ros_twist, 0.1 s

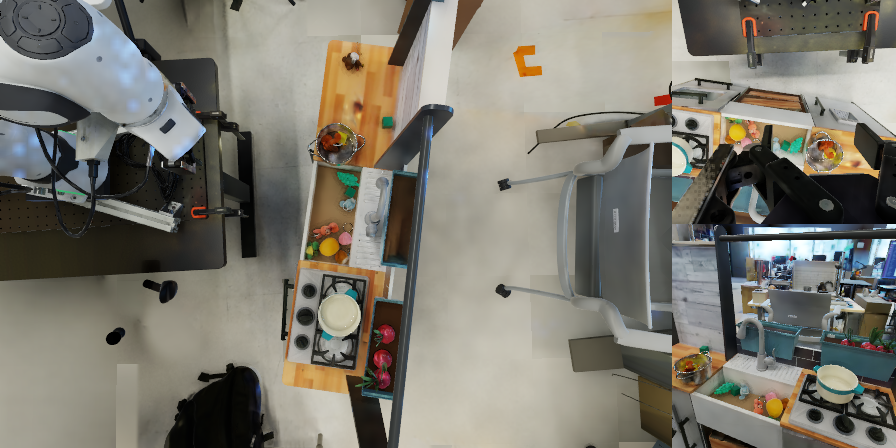R 400 -11 456, -3 -5 -100, -1 100 -5, 71. Camera 660 -190 1092, 0 4 -100, 100 -2 0

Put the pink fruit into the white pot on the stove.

twist: {linear: {x: 0.055, y: -0.032, z: -0.092}, angular: {x: -0.05, y: -0.04, z: -0.02}}
gripper: {position: 0.066}
